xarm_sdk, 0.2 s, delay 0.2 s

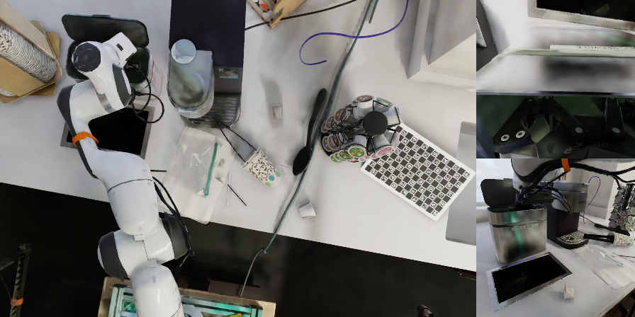R 787 307 131, 23 2 -97, -8 100 0, 63. Camera 442 -100 1526, 9 1 -100, 16 -99 1
arm.set_servo_cartesian([787.3, 306.7, 131.1, 179.9, 13.4, -175.4])
arm.set_gripper_position(608)

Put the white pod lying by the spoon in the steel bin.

arm.set_servo_cartesian([767.7, 304.2, 232.9, 179.9, 17.7, -175.6])
arm.set_gripper_position(609)
